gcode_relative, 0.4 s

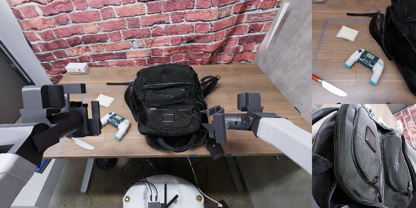R 431 -181 132, 45 75 -49, 65 11 75, 51. L 338 247 225, 76 -1 -65, -1 -100 1, 74. Camera 51 24 632, 69 -1 -73, -3 -100 -2

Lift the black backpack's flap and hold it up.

T1 G91 G1 X7.9 Y17.0 Z5.0 A-0.2 B0.9 C-0.6 S51.3
